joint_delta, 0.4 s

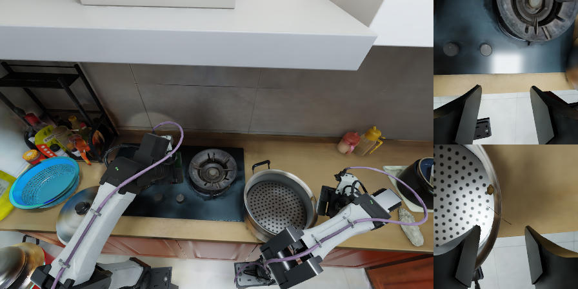R joints -69 79 76 -65 -35 -48, 170 -465 204, 65 -10 -76, -22 -97 -7, 58. L joints -27 79 98 -71 -6 -23, 272 93 296, 59 -19 -79, -9 -98 17, 61. Camera -75 -40 873, 65 -4 -76, -6 -100 1

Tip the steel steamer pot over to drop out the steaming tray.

R518494467528477473499 L717512512400560742501
